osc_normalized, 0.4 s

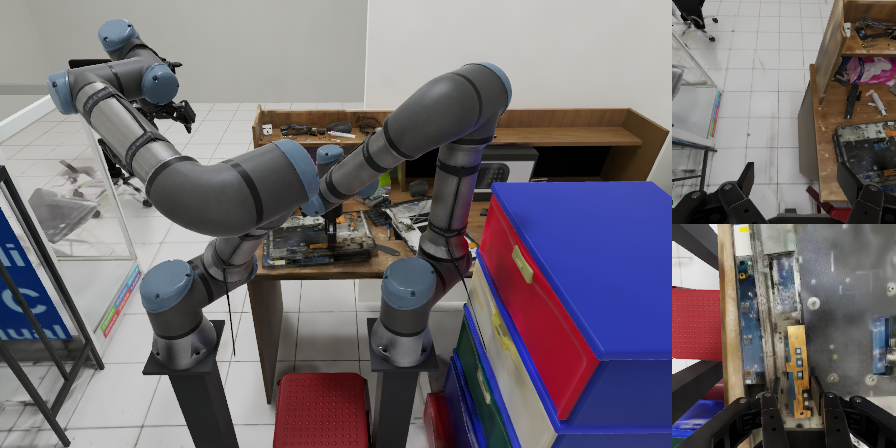R 358 -95 41, 0 0 -100, 100 4 0, 38. L 383 327 407, 48 -3 -88, -1 -100 3, 87. Camera -689 -100 845, 82 -1 -57, -1 -100 0

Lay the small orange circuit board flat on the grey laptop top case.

[-0.001, -0.002, 0.126, 0.000, 0.000, 0.000, -0.24, 0.000, 0.000, 0.000, 0.000, 0.000, 0.000, -1.00]
